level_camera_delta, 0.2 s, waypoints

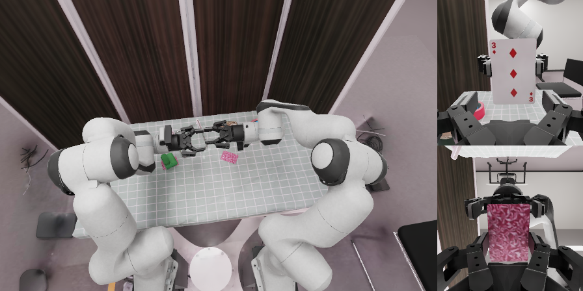R -49 928 604, -99 0 -10, 10 0 -99, 52. L -72 965 607, 99 -1 11, 11 2 -99, 85. Camera 1193, 0 86 51, 100 0 0

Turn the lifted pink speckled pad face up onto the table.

R500500500500500500497 L504499495498501501501
